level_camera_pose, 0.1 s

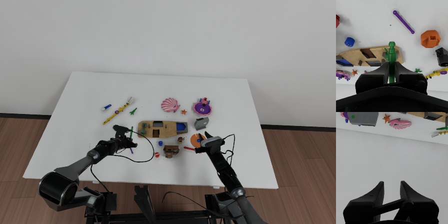R 194 807 426, -29 24 93, -95 6 -31, 25. L -186 927 453, 27 79 55, -95 13 28, 9. Camera 1053, 2 82 57, 100 -3 0
R549702357471524593405506469025 L454732363527579555405513528009

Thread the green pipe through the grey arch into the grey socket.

R530694361442517580419499442025 L464719368538559572416489553002
